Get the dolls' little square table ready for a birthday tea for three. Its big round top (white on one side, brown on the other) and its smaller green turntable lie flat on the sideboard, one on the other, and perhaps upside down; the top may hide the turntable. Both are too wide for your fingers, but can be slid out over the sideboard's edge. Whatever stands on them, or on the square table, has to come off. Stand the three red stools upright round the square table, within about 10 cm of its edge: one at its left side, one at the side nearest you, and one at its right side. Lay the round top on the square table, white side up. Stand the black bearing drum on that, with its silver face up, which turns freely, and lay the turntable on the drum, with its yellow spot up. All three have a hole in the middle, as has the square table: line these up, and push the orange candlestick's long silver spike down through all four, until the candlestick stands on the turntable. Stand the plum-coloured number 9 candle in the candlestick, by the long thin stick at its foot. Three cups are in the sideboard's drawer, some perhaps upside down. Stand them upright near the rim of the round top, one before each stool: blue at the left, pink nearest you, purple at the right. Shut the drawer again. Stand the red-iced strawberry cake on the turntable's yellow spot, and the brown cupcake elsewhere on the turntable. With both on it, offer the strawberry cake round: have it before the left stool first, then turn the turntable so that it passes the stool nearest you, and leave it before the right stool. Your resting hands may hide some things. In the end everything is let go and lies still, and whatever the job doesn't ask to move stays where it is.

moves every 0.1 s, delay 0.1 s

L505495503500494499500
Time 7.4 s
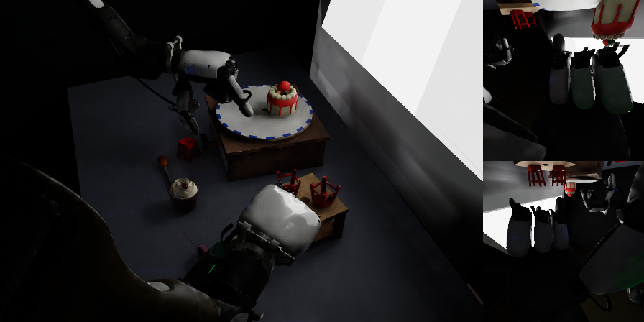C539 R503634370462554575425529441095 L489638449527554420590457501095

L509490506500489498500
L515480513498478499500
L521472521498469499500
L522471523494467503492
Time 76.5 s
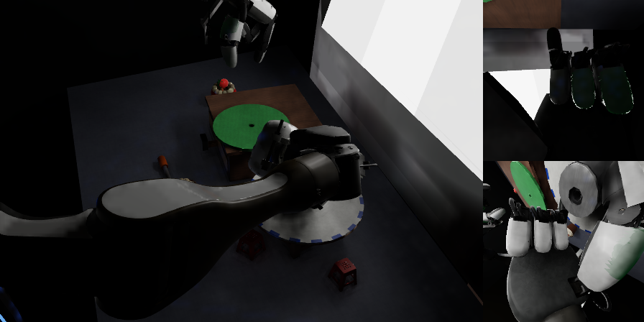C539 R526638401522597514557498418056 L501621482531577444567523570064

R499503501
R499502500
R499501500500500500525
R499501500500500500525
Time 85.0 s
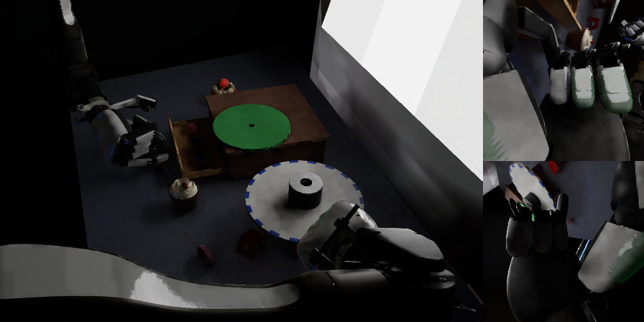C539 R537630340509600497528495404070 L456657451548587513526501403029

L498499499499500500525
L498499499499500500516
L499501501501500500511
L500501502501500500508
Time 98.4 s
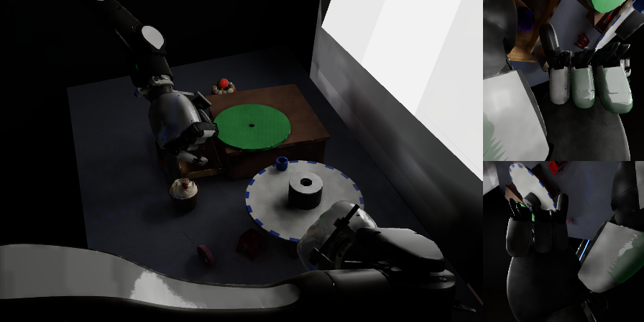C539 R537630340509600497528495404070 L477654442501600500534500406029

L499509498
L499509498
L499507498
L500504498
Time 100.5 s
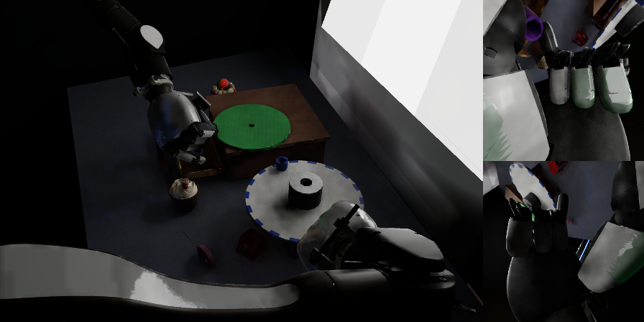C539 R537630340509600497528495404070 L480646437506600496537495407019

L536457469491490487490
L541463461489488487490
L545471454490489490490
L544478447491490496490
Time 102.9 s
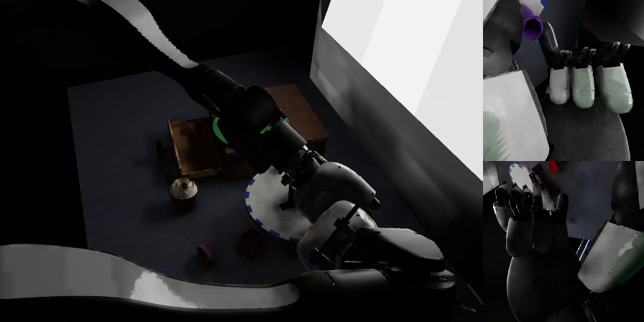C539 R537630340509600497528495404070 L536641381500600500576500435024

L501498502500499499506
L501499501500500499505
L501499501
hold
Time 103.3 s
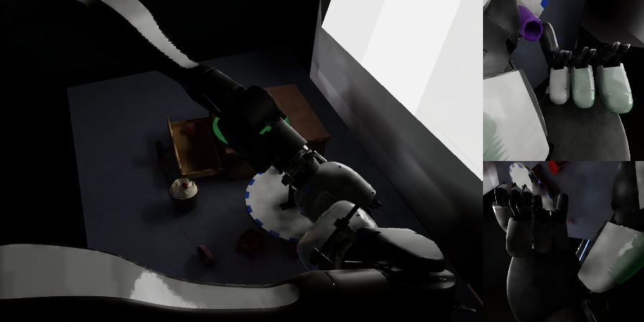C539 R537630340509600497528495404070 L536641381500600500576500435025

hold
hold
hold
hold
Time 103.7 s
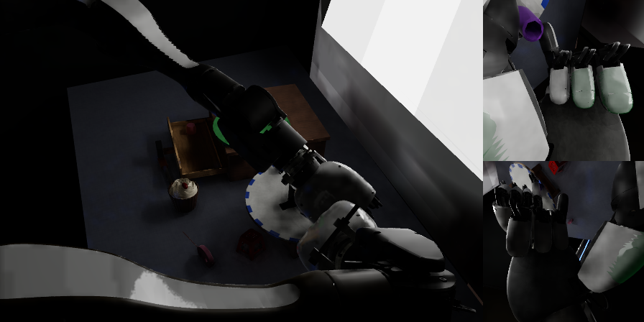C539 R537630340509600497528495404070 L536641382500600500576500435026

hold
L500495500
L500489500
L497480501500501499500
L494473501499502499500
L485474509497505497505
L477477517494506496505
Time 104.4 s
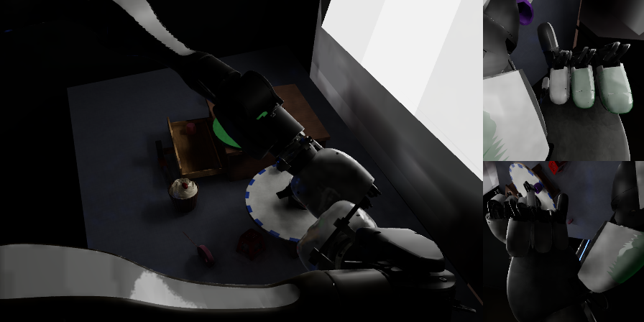C539 R537630340509600497528495404070 L533633381502600498573497432026

L466487532492504496509
L460494544492503496509
L456500555492501496511
L453504561491498498509
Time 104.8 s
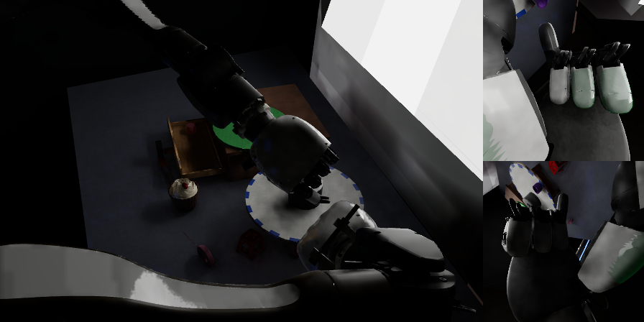C539 R537630340509600497528495404070 L518629391507598484568484429031

L453505566493497498511
L453506567493496499509
L454507568495495500511
L455509568496494502510
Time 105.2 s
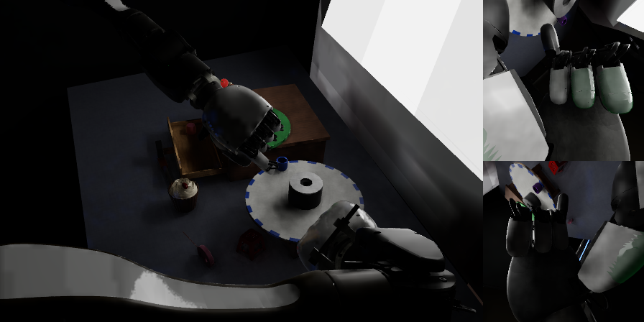C539 R537630340509600497528495404070 L501631411509596473570475433038

L457510569499494503512
L459510570502495503510
L460511570503496505512
L461513570505497507510
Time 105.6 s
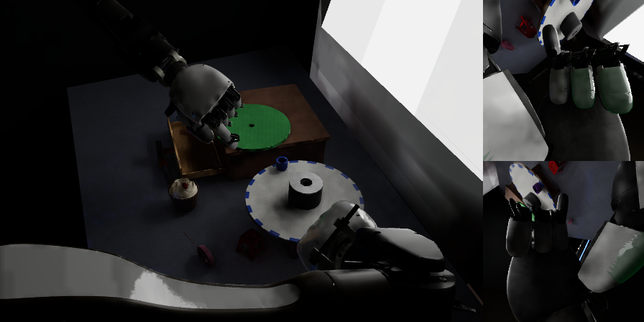C539 R537630340509600497528495404070 L485635433504595470574477437046

L465515571507498508513
L469517571507498509511
L477519566507499510508
L483520560507500511506
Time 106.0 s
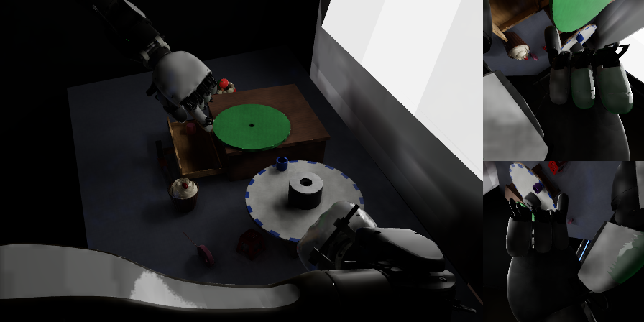C539 R537630340509600497528495404070 L473641457492597476576491436054

L492517542505500507505
L499513527503500504505
L500509509
L501505500
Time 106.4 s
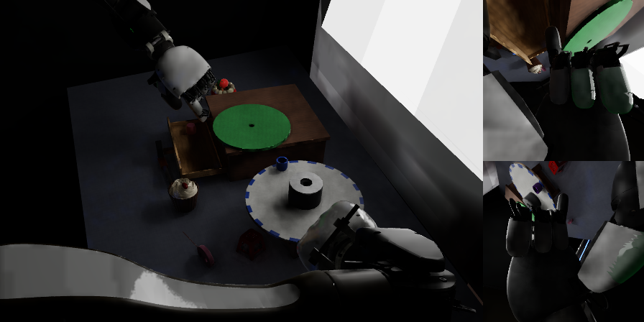C539 R537630340509600497528495404070 L471646470485597481577499436055

L500503498
L500502498
hold
hold
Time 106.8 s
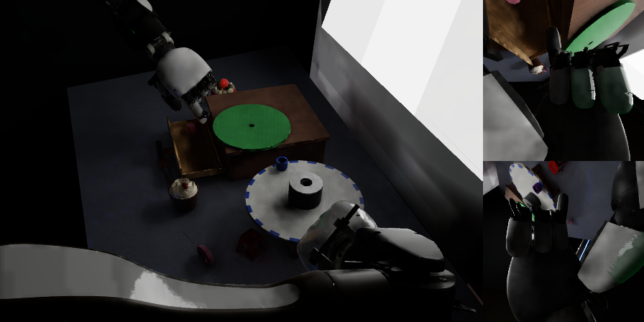C539 R537630340509600497528495404070 L471646469485597481577499436055

hold
hold
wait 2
L500502500500500500485
L500504500500500500485
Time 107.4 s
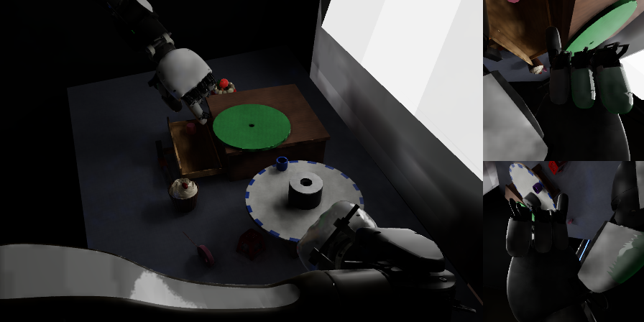C539 R537630340509600497528495404071 L471647469485597481576499435054

L500511500500500500475
L500515500500500500480
L498513499500500502489
L498511498
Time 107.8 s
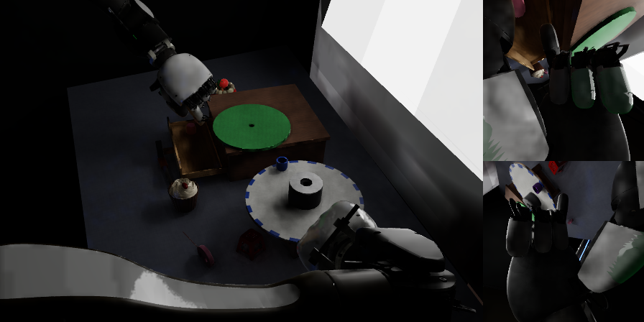C539 R537630340509600497528495404071 L471651470485597481577500436030

L500510499
L499510500
L499509499
L499508499
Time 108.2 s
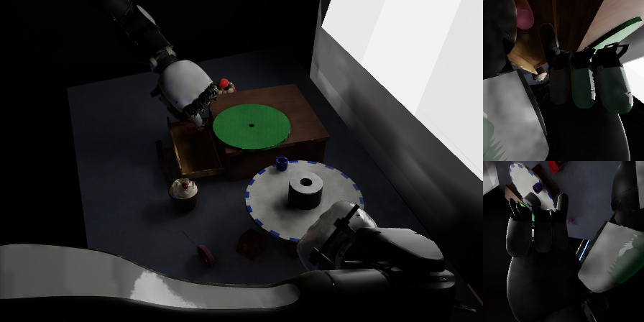C539 R537630340509600497528495404071 L471654470485597482577500436030

L499508499
L499508499
L499506499
L500503499
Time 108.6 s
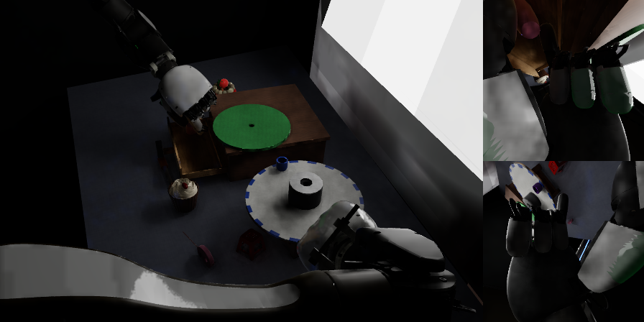C539 R537630340509600497528495404071 L471656469484597481576500435030

hold
L500501500500500500481
L500501500500500500481
L499500500500500500487
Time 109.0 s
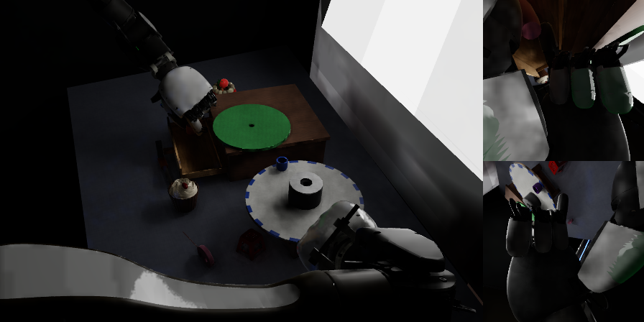C539 R537630340509600497528495404071 L471657469484597481576500435019

L500500500500500500494
L500500500500500500494
L500500500500500500494
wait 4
R497499505499497497500 L500495500
R494498509499493493500 L500491500
R487494519499484484500 L503480497497500499490
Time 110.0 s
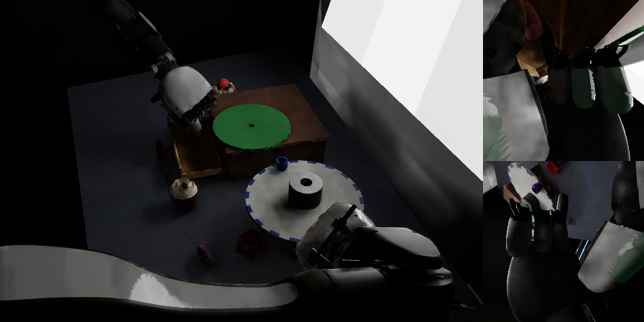C539 R536630342517598497535491407071 L470656469483597480576500435019

R482492526498478477500 L505470493494499498490
R476489531498473471496 L510461483486497498490
R472487534498471468500 L513456474478495499490
R471487534497471467500 L517452463471495498490
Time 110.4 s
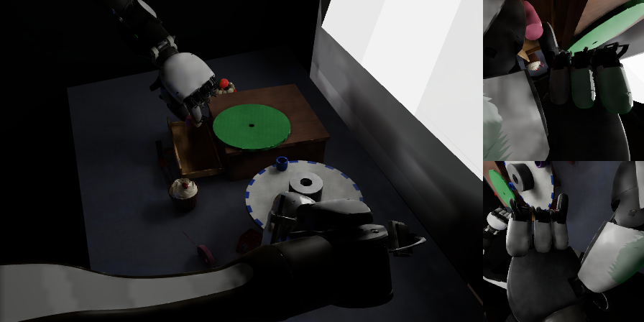C539 R529627353551586506557471423071 L472644461482590461579490440019

R472487534497470466500 L519451457466495498490
R472487534497470466500 L519451454464494499490
R472487534497471467500 L518454453464494500490
R473487535497470467500 L517455450463495500490
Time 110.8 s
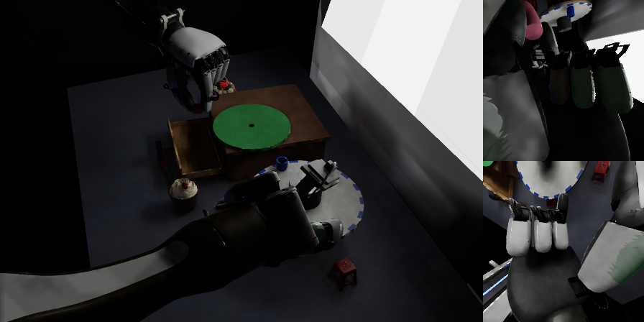C539 R518621368579550536561434457071 L480623443490556418585462464019

R473488535497470466500 L516455448463496500490
R474488535498470466494 L514459451466497500490
R473488535499469467494 L512463454468497501490
R474489535499469467494 L507474466477498501490
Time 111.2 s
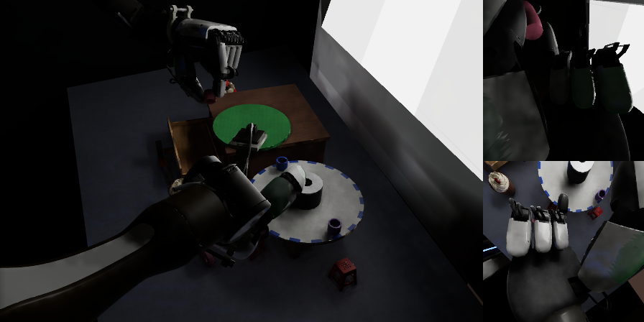C539 R510616380573517566540411479067 L486609428496518402587452488019

R474489536499470467500 L503483475485500500490
R475489536500470467500 L501492487493500500490
R474488536501469467500 L501496495
R476488536502470466500 L500498498
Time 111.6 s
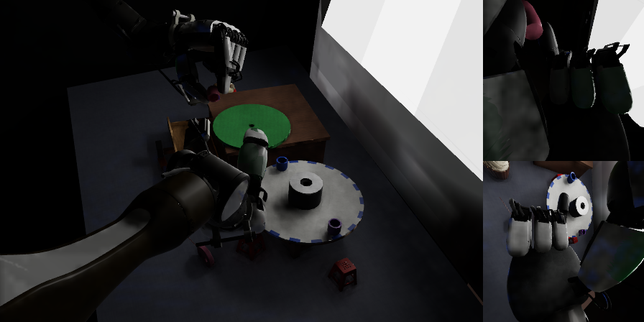C539 R499612394534489594494401490064 L487605422497505400587452494019

R477488536503471466500 L500498499
R478488534503473468500 L500498499
R480489532503475470500 L500498499
R486491523503483478500
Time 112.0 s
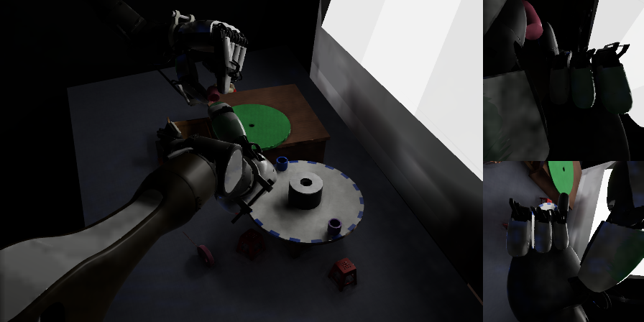C539 R491608406490481598458412478064 L487605422497505400587452494019

R491493517503489486500
R494497509501494494500
R499499504
R500499501
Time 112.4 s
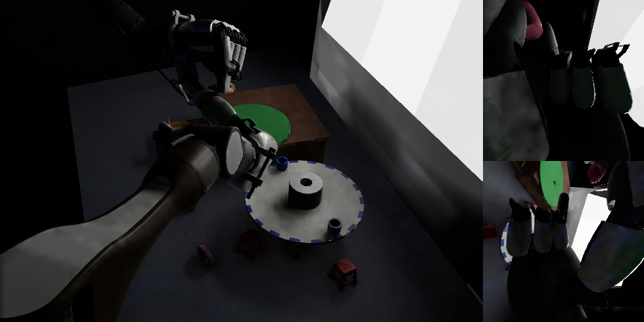C539 R489607409482480596453416474064 L487604421497505400587452495019

hold
hold
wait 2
R499500502501500500486
R499499503501500500486
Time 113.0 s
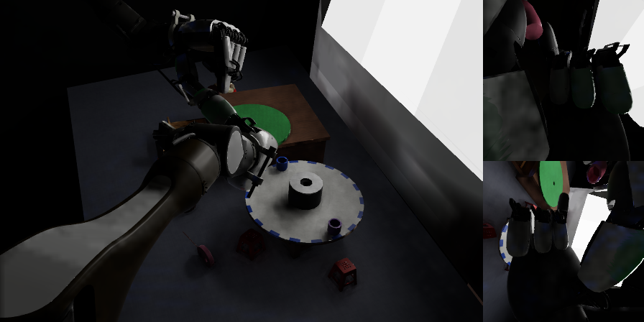C539 R489607409482480596453416473060 L487604421497505400587452495019

R498499507502500500470
R498498510502501500477
R496498513502500499485
R495498514502499499495
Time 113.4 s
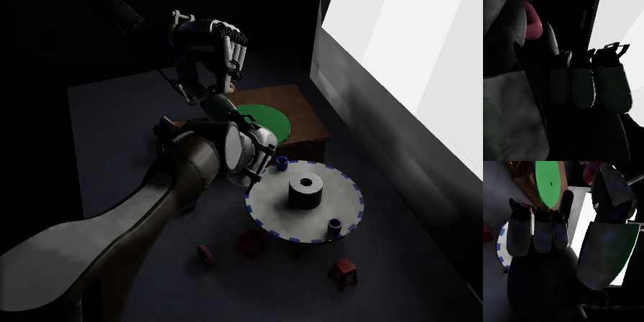C539 R490606412484478596452417473031 L487604421497505400587452495019

R495498513
R496498510
R497498509
R497498509
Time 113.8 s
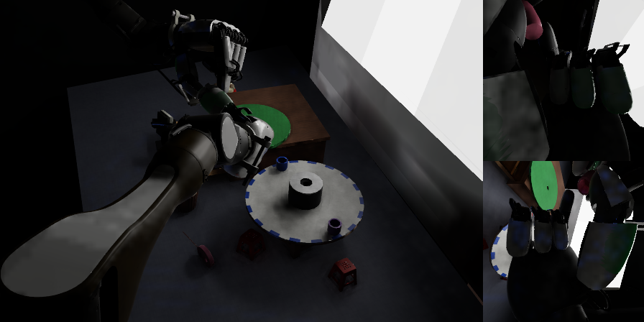C539 R488605416483476596452417471030 L487604421497505400587452495019

R497499508
R497499507
R498499506
R499500503
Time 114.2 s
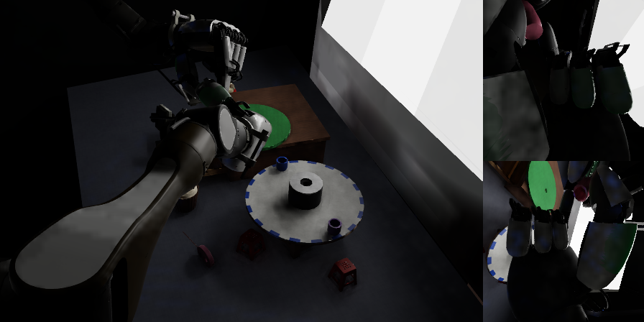C539 R487605419483476596452417471030 L487604421497505400587452495019

hold
R500500500500500500481
R500500500500500500481
R500500500500500500489
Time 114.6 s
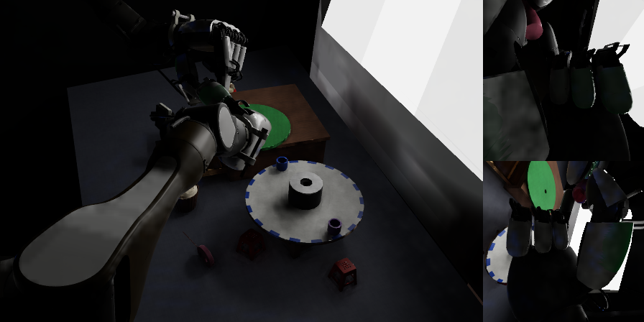C539 R487605419482476595452417470019 L487604421496505400587451495019

R500500500500500500495
R500500500500500500495
R500500500500500500495
R500500500500500500504
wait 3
L500500500500500500521
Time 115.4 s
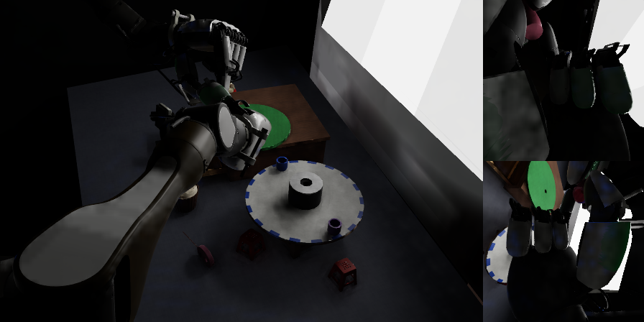C539 R487605419482476595452417470019 L487604421496505400587451495019

L500500500500500500521
L500500506500500500512
L500500512500500500509
L501500523500500500506
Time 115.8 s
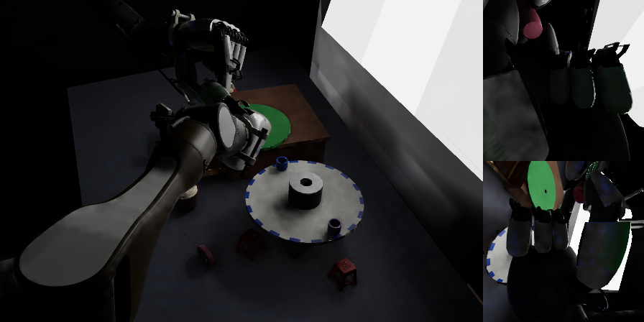C539 R487605419482476595452417470019 L487604423496504400587451495028

L502501532501500500505
R501502498498497496500 L503501530502499500505
R503505497495494492500 L502501523
R509510492489489483500 L500501512
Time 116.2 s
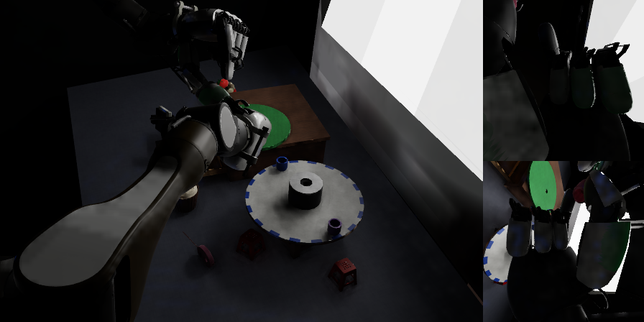C539 R487606418476481595448419471019 L488603432496504400587452495029

R512514488485485476500 L499502505
R516516485482482472500 L499502502
R516518483480480470500
R515518484480480469500
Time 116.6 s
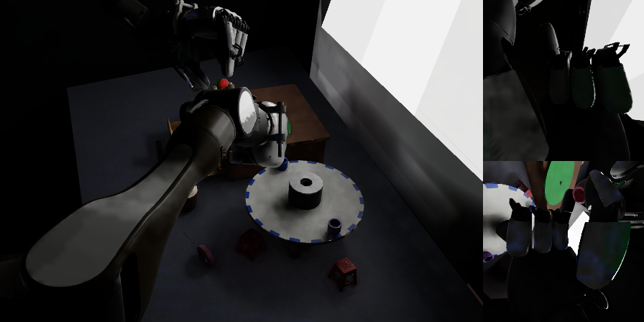C539 R492614411450521584427438472019 L487604433496504400587452495030

R514518484480479468500
R513519484480478468500
R512520485479478468500
R511521484479478468500
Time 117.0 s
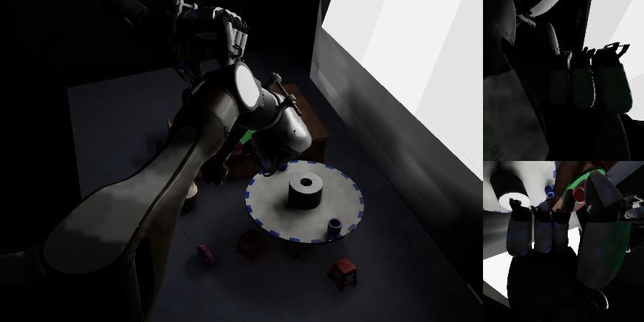C539 R499623403450568554414467462019 L487604433496504400587452494030

R509521485479477468500
R509522484478476467500
R509523483478476467500
R507522485480478470500
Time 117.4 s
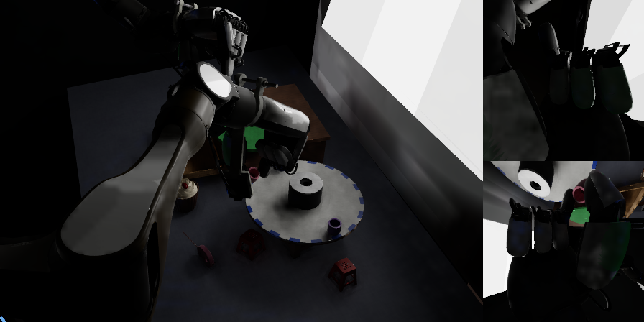C539 R506631395484598511422494438019 L487604433496504400587452494030

R505521486481479473500
R502515490486485480500
R499510494492490488500
R499505498496494494500
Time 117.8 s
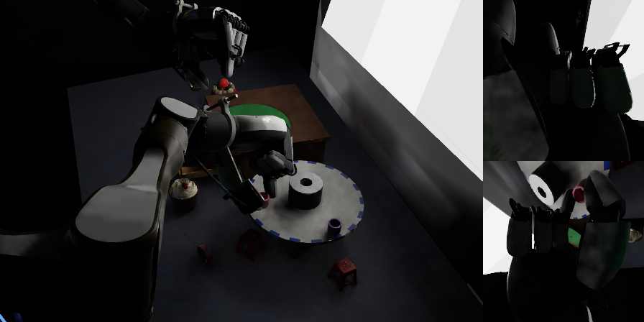C539 R508637391507600493433500425019 L487604433496504400587452494030

R499502499499498498500
hold
hold
hold
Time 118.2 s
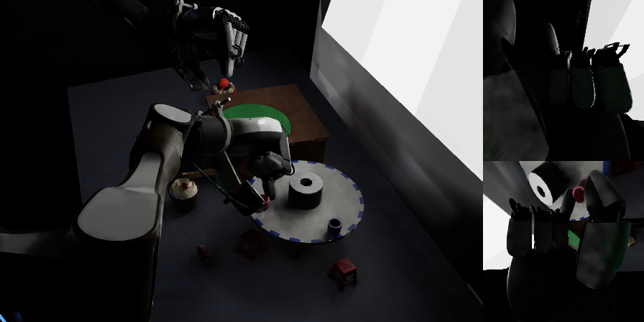C539 R508637391510599493435501424019 L487604433496504400587452494030

hold
R499502501
R499505501
R499507500
R499508501
R500507501
